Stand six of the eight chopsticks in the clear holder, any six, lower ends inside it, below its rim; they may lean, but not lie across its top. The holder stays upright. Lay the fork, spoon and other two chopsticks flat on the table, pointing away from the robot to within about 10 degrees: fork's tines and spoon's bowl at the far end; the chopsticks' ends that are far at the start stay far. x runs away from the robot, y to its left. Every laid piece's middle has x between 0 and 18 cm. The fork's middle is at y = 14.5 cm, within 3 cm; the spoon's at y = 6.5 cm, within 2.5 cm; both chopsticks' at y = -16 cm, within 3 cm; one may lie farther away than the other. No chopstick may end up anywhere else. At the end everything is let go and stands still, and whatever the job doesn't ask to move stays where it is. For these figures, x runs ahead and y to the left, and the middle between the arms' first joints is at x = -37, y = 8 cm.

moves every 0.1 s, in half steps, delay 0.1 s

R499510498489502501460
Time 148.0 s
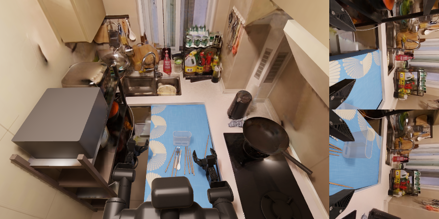C549 R560776400489525596599497511108e569771254 L449781427517528594598498482108e433775284

R500518496479502504460
R496516497474504502460e525508550
R501518497468506498475e527510569
R495518498466502495491
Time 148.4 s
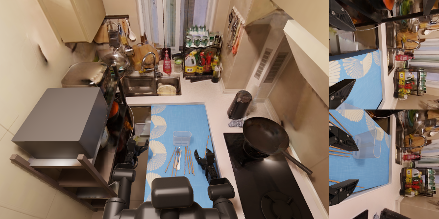C549 R559784397492545589600501509066e570772262 L449781427517528594598498482108e433775284

R495514503467504496500
R492516502468506498500
R487516502469506500500e509496607
R485522501467506501500e556478604
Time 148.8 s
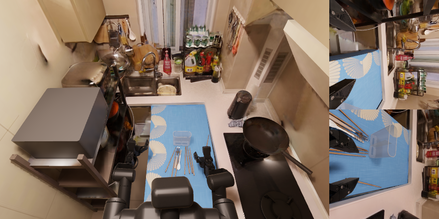C549 R556789396495565576600501506064e569774279 L449781427517528594598498482108e433775284

R496534493460508495500e565470608
R494540487451510495500e550466614
R487542482445510498500e557458615
R474546479441512498500e618424611
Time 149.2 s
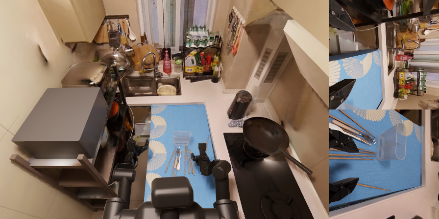C549 R551795395497579562600502502064e580767295 L449781427517528594598498482108e433775284

R469554473438516497500e648396614
R469566464441518494500e628392606
R472568462452518488500e576408590
R468546476471512492500
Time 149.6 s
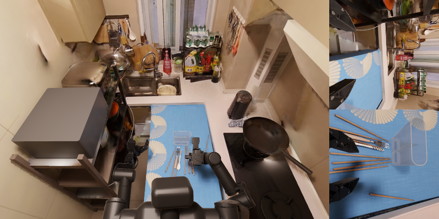C549 R543805390501594534600502491064e592757309 L449781427517528594598498482108e433775284

R449526487485508496500
R440524487490510498500e488476544
R432524485491510500500
R455514491496504500500
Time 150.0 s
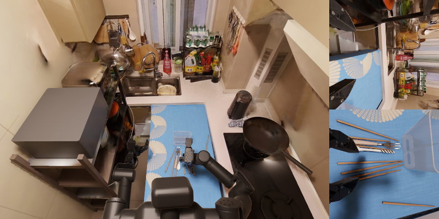C549 R532811387504597525599500483064e592751318 L449781427517528594598498482108e433775284

R454514489496506500500
R443518488494510501500e474488533
R427522483492510502500
R455512491496504500500
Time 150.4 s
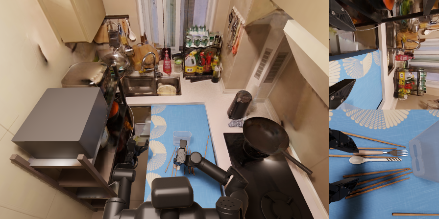C549 R522814384505598521597500476064e587750323 L449781427517528594598498482108e433775284

R454514489496506500500
R448516490494510501500e466492526
R439518485495508503500e461494526
R454514494496506502500
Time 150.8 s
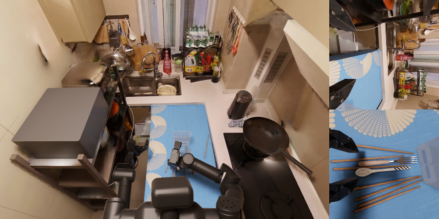C549 R512818382505598517596500471064e581749327 L449781427517528594598498482108e433775284

R475508495
R478504495498502501500
R478506495498504501500e488480521
R475508495e488474526
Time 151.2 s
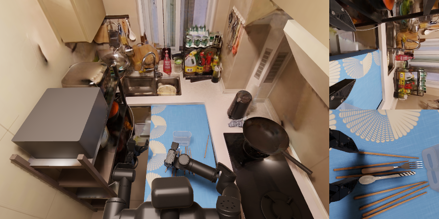C549 R506820380504599514595501468064e577749329 L449781427517528594598498482108e433775284

R485504501499502498500
R484502499
R483504497
R485504496498502501500e493476521
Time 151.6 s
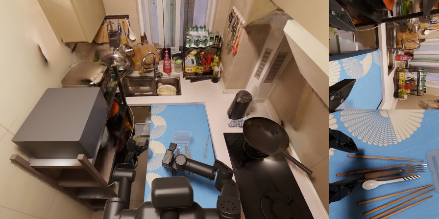C549 R503820379505599513594500467064e574746332 L449781427517528594598498482108e433775284

R486504498e493470526
R494498505
R495498503
hold
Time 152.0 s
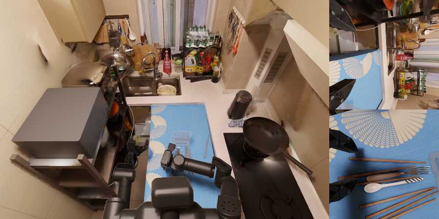C549 R502821379505599513594500466064e573743335 L449781427517528594598498482108e433775284

hold
hold
R501516511
R504534521
R506540513
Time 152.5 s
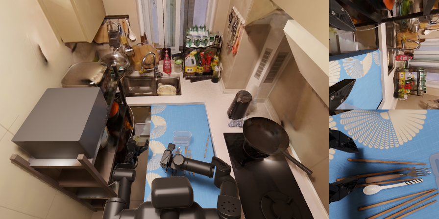C549 R502824381504599513594500466064e572743335 L449781427517528594598498482108e433775284

R502536504e491492509
R501518497499502498460e495486512
R504498503501500497460
R503498501500500500460
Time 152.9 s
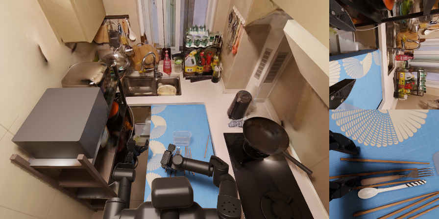C549 R502827382505599513594500465038e571742336 L449781427517528594598498482108e433775284

R502500495498500501461
R499494498500500500473
R495488498500500500486
R488490504500500500492e490480516
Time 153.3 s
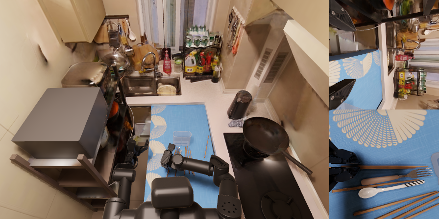C549 R501826382505599513594500465010e571741337 L449781427517528594598498482108e433775284

R479494508502500499491e480476519
R487496511504498498515
R495498503500498500514
R503500501500500500512
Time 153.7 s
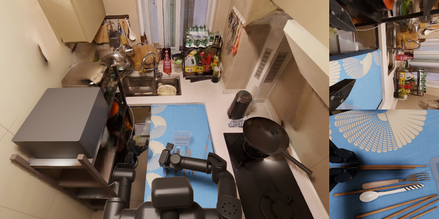C549 R499825382505599513594500465019e569738339 L449781427517528594598498482108e433775284

R501500502500500500505
hold
hold
hold
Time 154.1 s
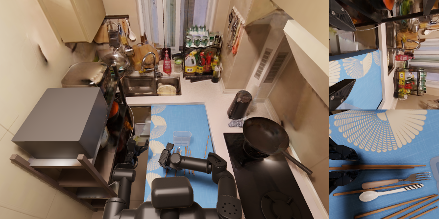C549 R499825383505599513594500465023e569738339 L449781427517528594598498482108e433775284

hold
R507496519502500499500
R513492536504500498500
R521492556505502497500
R522496567508500498500
R516496550
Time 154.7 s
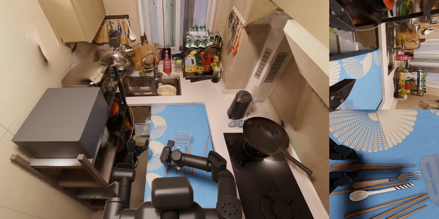C549 R502825392506598516594500466023e568736341 L449781427517528594598498482108e433775284

R517498543504500498500
R514500542504500498500
R517498543
R511498530504500498500
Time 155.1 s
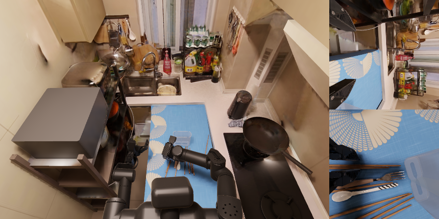C549 R506824401507598519594500465023e566734342 L449781427517528594598498482108e433775284

R508502525
R508504521e490488507
R507502519504500498500
R506500517
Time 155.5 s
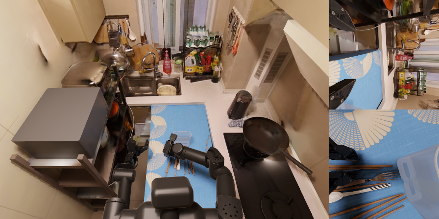C549 R507825405507598521594500465023e564732343 L449781427517528594598498482108e433775284

R503502510
R502508504
R501512502
R499514498
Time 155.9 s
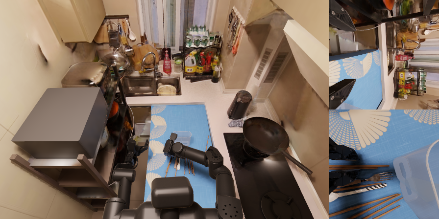C549 R508826407507597522594501465023e564732343 L449781427517528594598498482108e433775284

R500512496
R500510496
R501506497499500498477
R500506496499500498477
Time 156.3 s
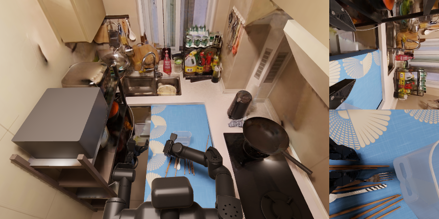C549 R508827407508597522594500465016e563732343 L449781427517528594598498482108e433775284

R500504496499500498484
R501504497500500500492
R501504497500500500492
R501504497498500501491
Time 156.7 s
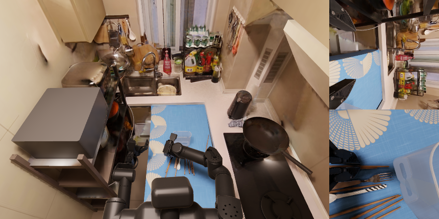C549 R507827407508597522594500465009e563732343 L449781427517528594598498482108e433775284

R501504497
R501504497
R501504497
R501504497
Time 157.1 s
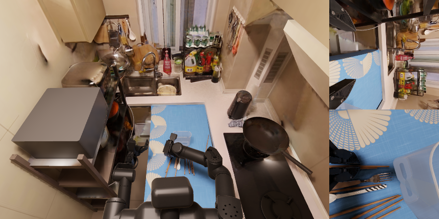C549 R507827407508597521594500465010e564732343 L449781427517528594598498482108e433775284

R501504497
R501504497
R501504497
R501504497
R501504497
R501504497
R501504497
R501504497
R501504497
R500480496
R501456493502500499491
R503424501513498496491
R505406506523494493491
R505396502530490492491
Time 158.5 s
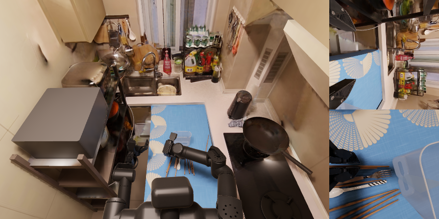C549 R508815405511595528594499467010e569729344 L449781427517528594598498482108e433775284

R507394501534490492491
R508394498536490491491
R509396496536490491491
R509398500536490491491
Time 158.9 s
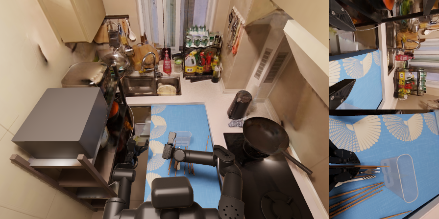C549 R510795405515585551596500473010e578724344 L449781427517528594598498482108e433775284

R510400506536490491491
R510406515537490493491e521452505
R510412520537492493491e517452507
R512416528538492490491
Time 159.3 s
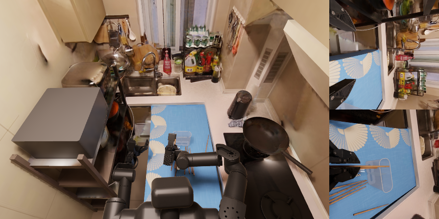C549 R512777407515568572598500480010e583718344 L449781427517528594598498482108e433775284

R512422532537492493491
R512428539537492493491
R513432545537494493491
R511438550538494495491
